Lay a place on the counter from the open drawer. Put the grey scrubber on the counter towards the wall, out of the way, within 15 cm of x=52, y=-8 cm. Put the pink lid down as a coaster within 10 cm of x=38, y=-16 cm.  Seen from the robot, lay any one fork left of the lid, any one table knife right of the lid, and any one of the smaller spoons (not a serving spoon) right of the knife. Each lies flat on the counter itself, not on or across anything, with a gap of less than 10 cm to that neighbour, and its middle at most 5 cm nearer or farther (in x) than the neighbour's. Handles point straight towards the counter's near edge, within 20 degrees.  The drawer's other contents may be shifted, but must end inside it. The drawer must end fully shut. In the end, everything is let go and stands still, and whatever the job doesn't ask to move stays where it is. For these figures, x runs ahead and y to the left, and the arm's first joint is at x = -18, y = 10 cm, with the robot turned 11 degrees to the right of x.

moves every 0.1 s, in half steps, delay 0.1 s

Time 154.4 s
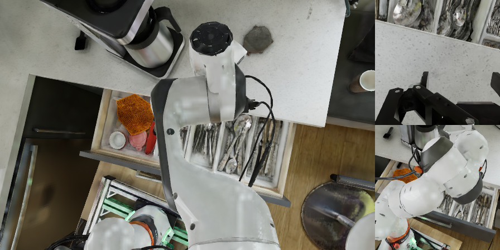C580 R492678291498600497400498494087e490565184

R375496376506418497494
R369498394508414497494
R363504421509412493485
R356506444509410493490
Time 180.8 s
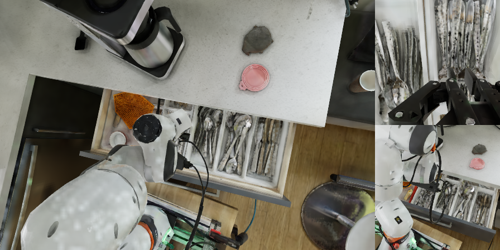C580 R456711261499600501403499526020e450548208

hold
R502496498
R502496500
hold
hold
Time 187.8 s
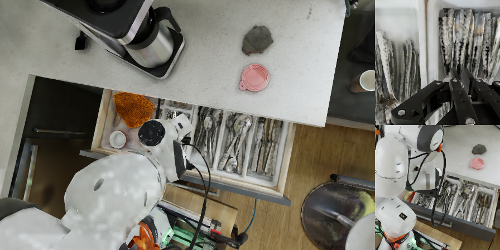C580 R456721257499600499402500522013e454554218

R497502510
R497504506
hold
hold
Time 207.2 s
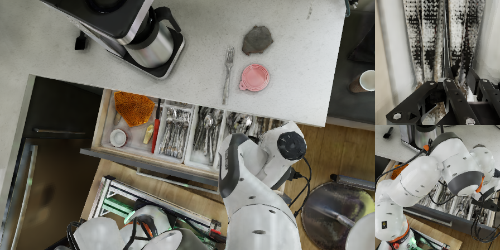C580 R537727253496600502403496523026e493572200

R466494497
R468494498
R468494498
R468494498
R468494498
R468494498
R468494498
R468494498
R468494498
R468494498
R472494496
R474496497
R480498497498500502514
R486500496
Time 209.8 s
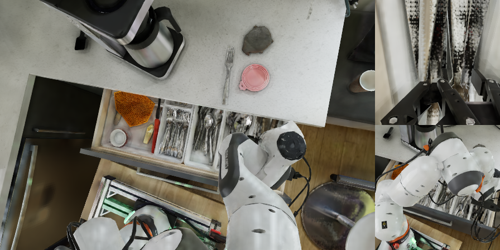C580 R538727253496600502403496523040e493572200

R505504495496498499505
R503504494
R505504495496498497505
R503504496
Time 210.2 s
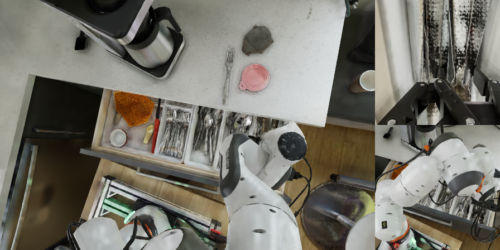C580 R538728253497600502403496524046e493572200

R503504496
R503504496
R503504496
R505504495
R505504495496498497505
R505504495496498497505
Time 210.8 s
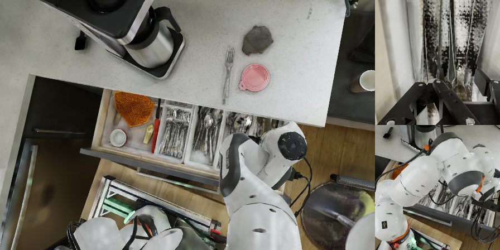C580 R539728253497600502403496524049e493572200

R505504495
R503504496
R503498496
R501492496
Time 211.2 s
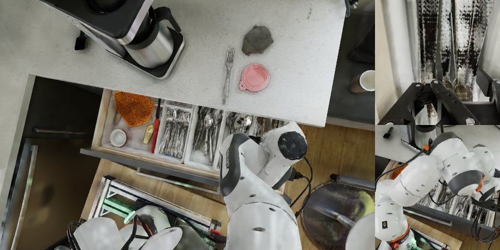C580 R539728253497600502403497524053e493572200

R501484494
R499474494
R499466492
R499458492
R500442486498498498494
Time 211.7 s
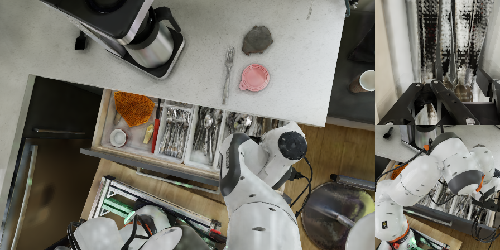C580 R539728253497600502403497524053e493572200

R503428480497500496494
R509422463495500491488
R515422450494500485493
R521436434493500479488
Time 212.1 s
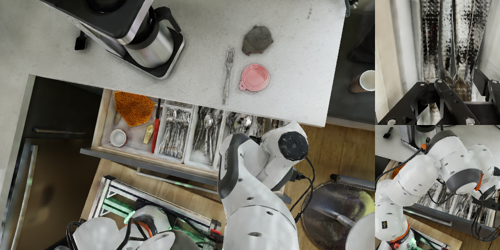C580 R540724252499600502403499523042e491569200

R526450425492500473493
R525466431492500471489
R522480442494502471494
R513486465497502477500
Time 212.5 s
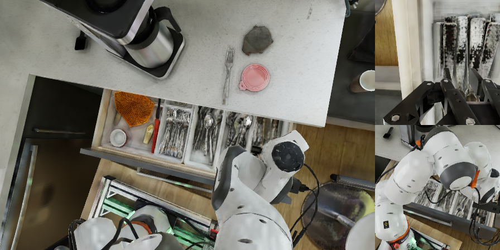C580 R544721242509600497403509522030e487565200

R509488481498502484500
R507484495502502488500
R508480499501502492500
R508480501503502492500
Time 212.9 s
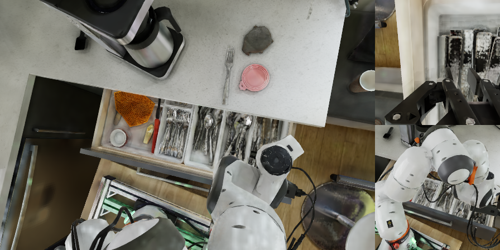C580 R544723238515599495404516521028e485565204

R508480501503502494500
R508480501503502494500
R508480503503502494500
R506480501
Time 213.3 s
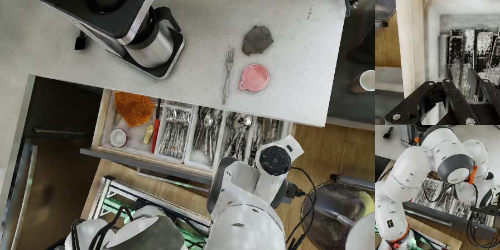C580 R545722238516599496404517522028e485565205

R504482501
R500484500
R498488498
R496492497
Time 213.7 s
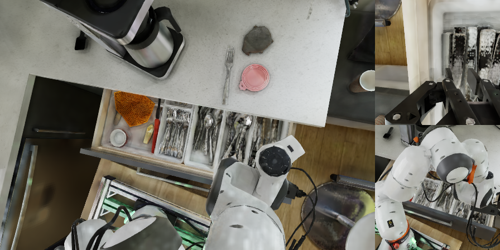C580 R546721239518598496404519522028e484565204

R496496497
hold
hold
hold
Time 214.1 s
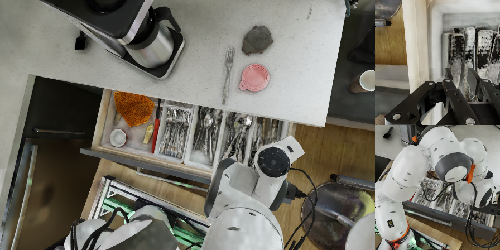C580 R545720238518598496404519522028e483564204

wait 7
R504512501499500496500
R506522501497500490500
R506528503498502488500
R503536508500500488500
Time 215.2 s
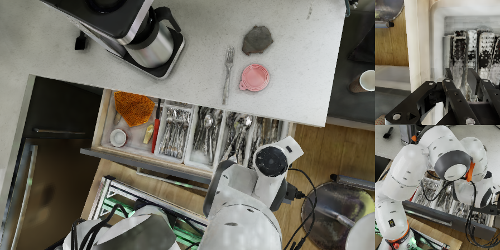C580 R546720237521598495405522522028e482564206

R503536510501500494500
R505534509
R511530508
R515526506
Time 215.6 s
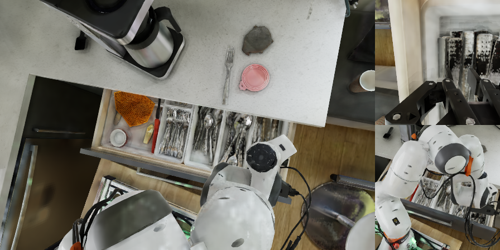C580 R544724238524597493406525522028e481567213

R515526506
R513528508
R513528510
R513526512
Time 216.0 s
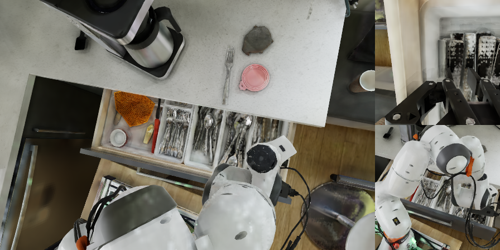C580 R545726237524597493406525522028e482568214

R513522512
R509520509
R507520509
R507520509
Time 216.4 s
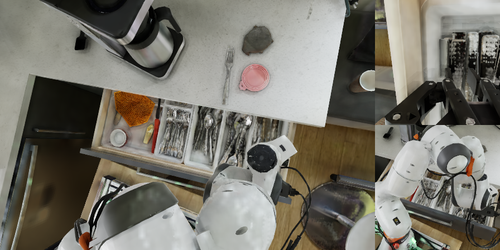C580 R545726237524597493406525522028e482569215

R505520509
R505520509
R501518506
R497518506
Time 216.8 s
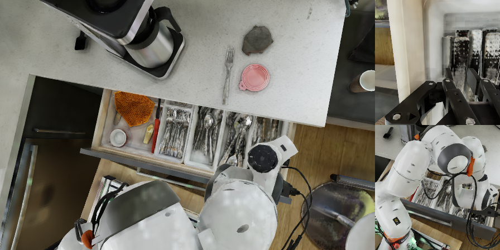C580 R546727238525597494406526522028e483570215

R497518504
R496518501
R496518501
R496518499
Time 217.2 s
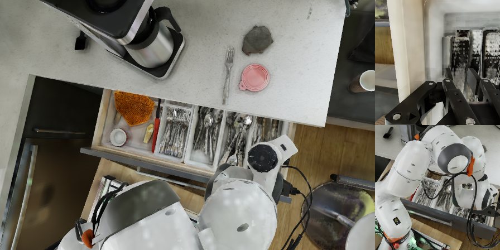C580 R547727239525597495406526522028e483570215

R496518499
R496518499
R496516499
R496518499
R494518499501500508490
R494518499502500514490
R494518499502500514475
R497514494500500512482
R495514491497500510483
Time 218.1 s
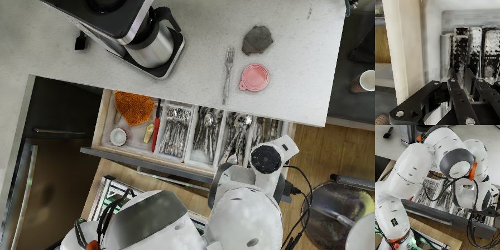C580 R546727240522597497405522523017e485570212

R495514489495500507483
R496514487495500507483
R496514487495500505490
R496514485495500505490
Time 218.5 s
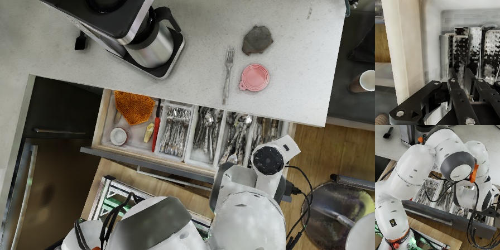C580 R546727240521598498405521523017e487570210

R496514485493500505490
R496514485493500505490
R496504485493500505490
R496494485493500505490
R496482485493500505490
R496468485495500505490
R494444485495498505490
R494422483496498503490
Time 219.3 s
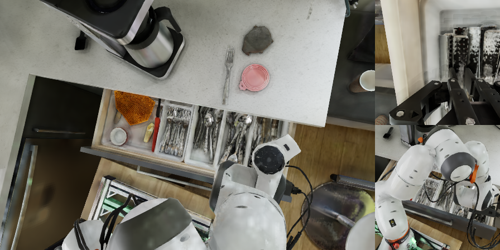C580 R546727240520598498405520524017e486569209

R492414481
R490414481
R486430482
R484448482
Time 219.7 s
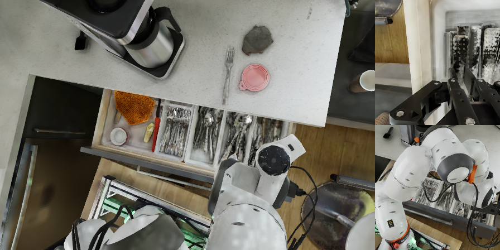C580 R547720240520598498405520524017e485565205

R482462483
R484470484496498503490
R486472482496498503490
R490472485
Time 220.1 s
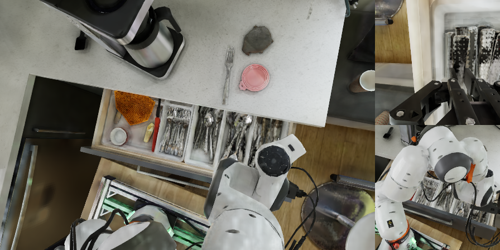C580 R546718240520598497405520524017e483563203

R495476489
R497484494
R498494498
hold
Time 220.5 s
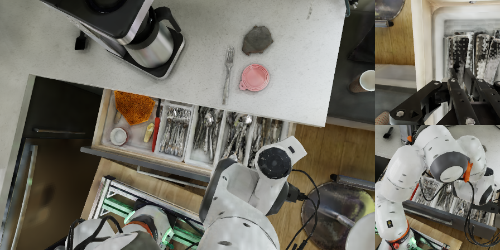C580 R545714238519598496405520522017e480560201

R502506502
R503506504
R505506505
R505506505
R506506503
R506506503
R506506503
R506506503
R505504505
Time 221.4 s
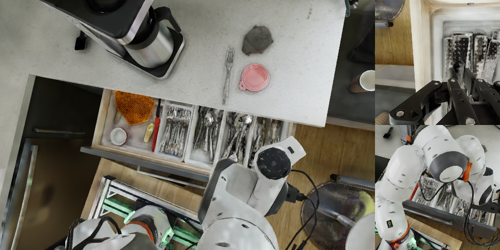C580 R544714238519598496404519522017e480560201

R505504505
R504502503
hold
hold
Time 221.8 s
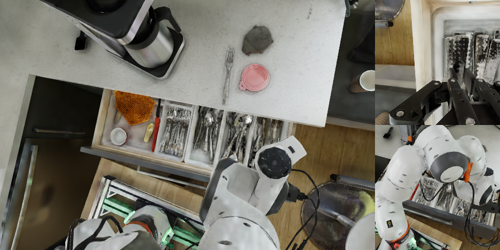C580 R545715238519598496404519522017e480560201

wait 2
R499488496496500503490
R497476490489500509490
R494444473478498517490
R490412456467496524490
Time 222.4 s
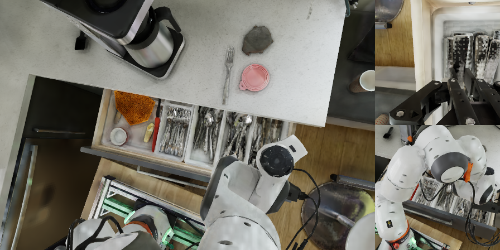C580 R545714238516598493404517522017e480560201

R486388438471496520490
R482376425478496515490
R476374420493498509490
R471376417501498508490
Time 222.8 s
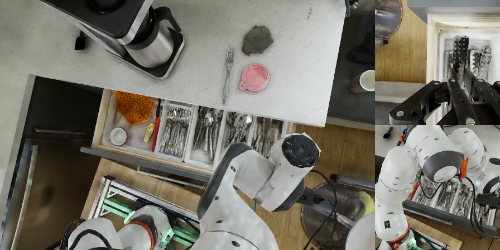C580 R545701231507598481402510519017e473554197

R464372439517500508490
R461366458529500510490
R466380497531500508490
R470396526527500506490
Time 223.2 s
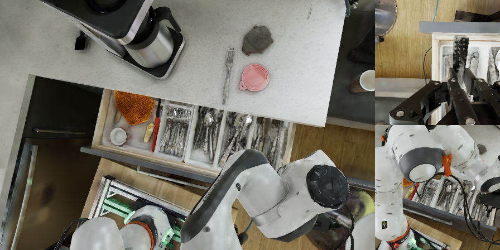C580 R544685225501600491402503521017e462547190

R478436574518498504490
R485468611510498503490
R497492645
R508504667
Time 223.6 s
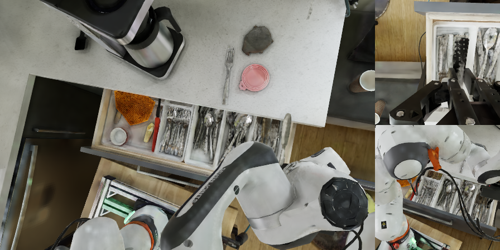C580 R543674236501600501402501519017e455544189

R517512678502504502490
R527518677
R532520668
R535520662498504502490
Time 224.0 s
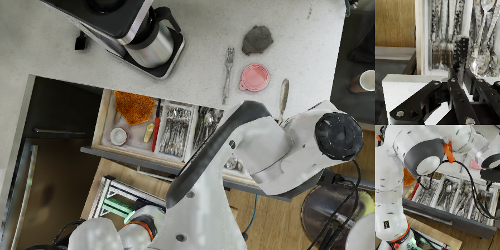C580 R543674263501600505402500518017e462548196

R534518642
R532514625498506502490
R528520593496506501490
R525526568496506501490
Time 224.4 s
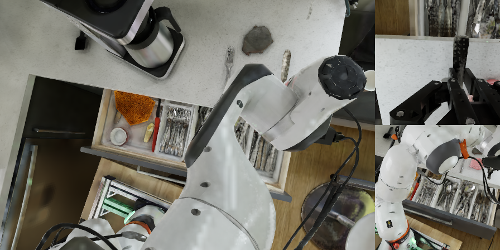C580 R545676284500600506402499518017e472556204

R521536539494504499490
R518544519494504499490e524532531
R514544504494504499490
R512542500494504497490
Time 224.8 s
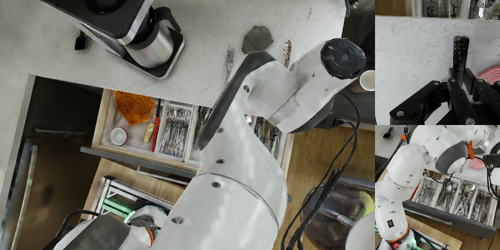C580 R547681291499600506402497519017e477561209

R510532499496504497490
R510526501497504496490
R512520502499504494490
R512518502499504494490
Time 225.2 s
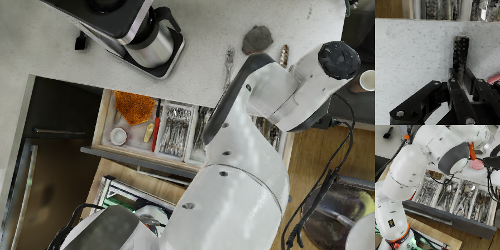C580 R546686291497600505402496519017e479563211

R512514502499504494514
R512510500497504494512
R512506500497504494512
R510504499497504494500
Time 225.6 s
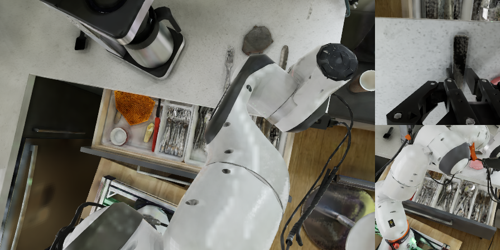C580 R547688291497600505402496519027e479564211

R510504499497504494500
R510504497497504494500
R508504499
R506504499
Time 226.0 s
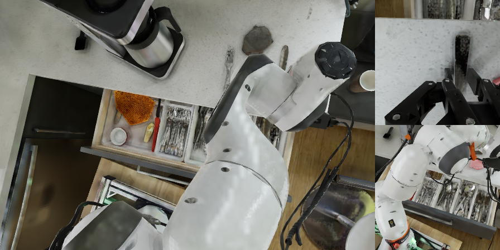C580 R547688291499600504402498520029e479564212

R502504500
hold
hold
hold
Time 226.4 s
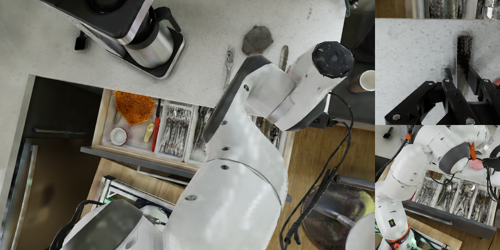C580 R548688291500600504402500521029e479564212

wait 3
R499486496
R499472492
R483450480
R466430465
R422436449497496504500
R378450433497494506500
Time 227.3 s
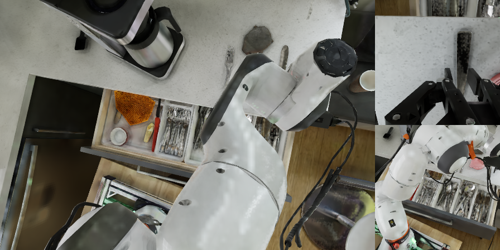C580 R548684292503600504402502521029e477562211

R331470421495494507500
R306480414495492505500
R298486411497492504494
R299488407498494502494
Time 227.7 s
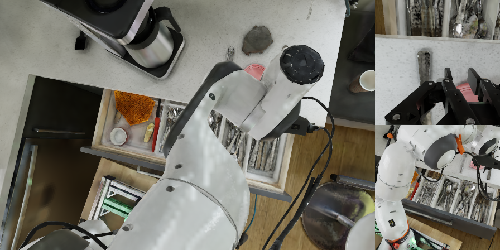C580 R529681285500600502401499517028e466553205

R303500405498496500494
R311514404498496498500
R335550409
R360582413500498498500
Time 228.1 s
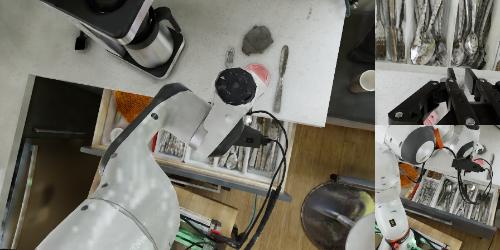C580 R502683276498600500401498512021e451546200

R403610427
R437628439
R467622457
R483614474
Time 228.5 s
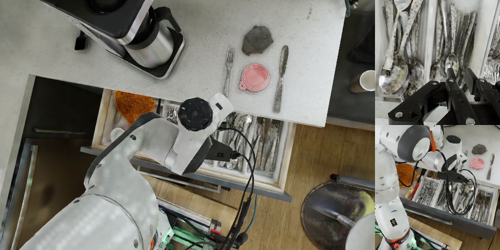C580 R487697267500600500401500511021e450546200

R492586485
R495562491
R498534498
R501514504
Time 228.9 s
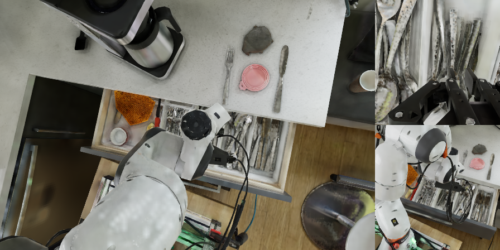C580 R485711263499600501401499512021e459551207

R503502504
R504498503
R504498501
hold
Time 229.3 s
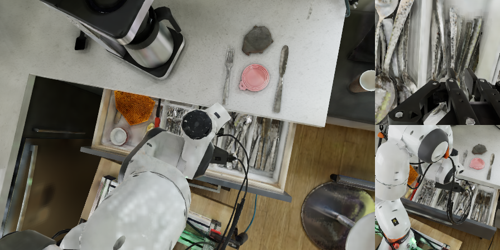C580 R485712264499600501401499512021e461552208

hold
hold
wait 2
R499510496498498500500
R497520494498496500500
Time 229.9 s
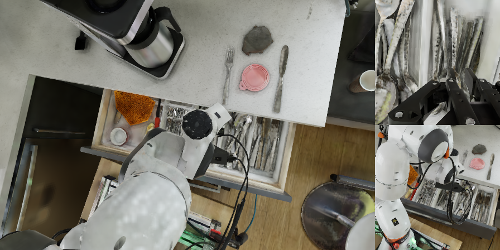C580 R486712264499600501401499512021e461552208

R495538491500494500492
R493552491500492500492
R495554493502494502494
R495552495
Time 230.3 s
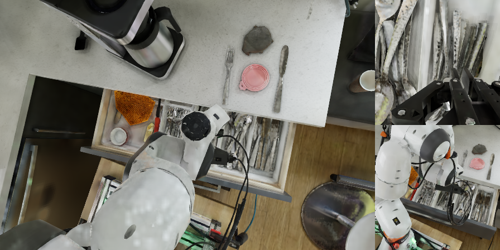C580 R485716262500600500400500509013e462554210

R498542502
R501534504
R501522506
R501514506
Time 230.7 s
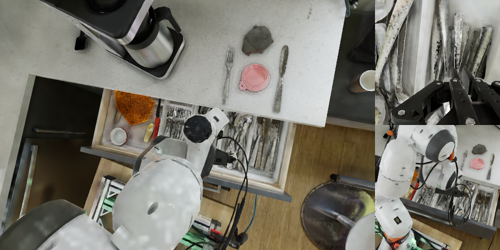C580 R485721261499600500400499508013e466557215

R501508504
R500504502
hold
hold
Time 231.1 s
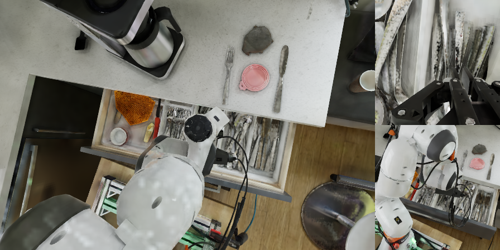C580 R485722262499600500400499508013e466558216

hold
hold
hold
hold
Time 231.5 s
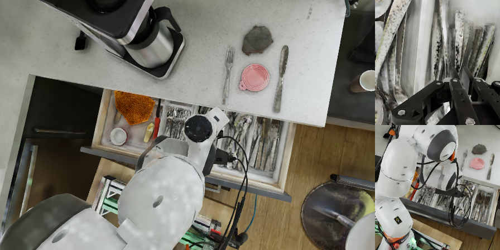C580 R485723262499600501400499508013e467558216

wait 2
R500504500
R500510500
R500516500
R500520500
R500522502
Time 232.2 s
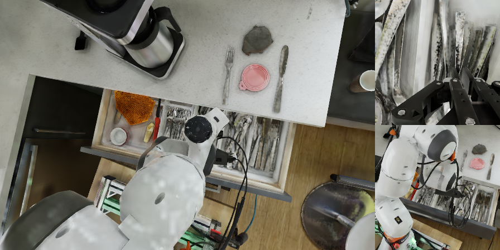C580 R485724261499600501400499508013e467559217

R500522502
R501516504
R501510504
R504504503500500500487
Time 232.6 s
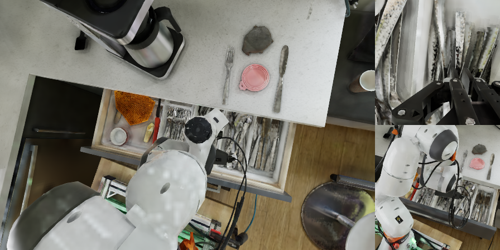C580 R484726261499600501400499508013e468561219

R504502503500500498487
R504500503500500498490
R502500500498500500493
R502500500500500500494
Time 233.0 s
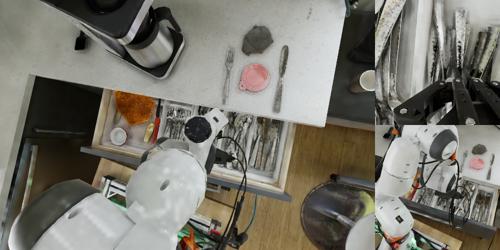C580 R484727262499600501400499507007e468561220

R502500500500500500494
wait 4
R502492500
R502484500
R502468498
R503452496
R499434492
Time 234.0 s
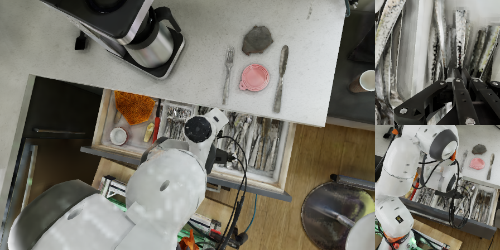C580 R485726262499600502400499508007e467561219

R496422485
R493426479
R490436472494496501494
R486456470494496501494
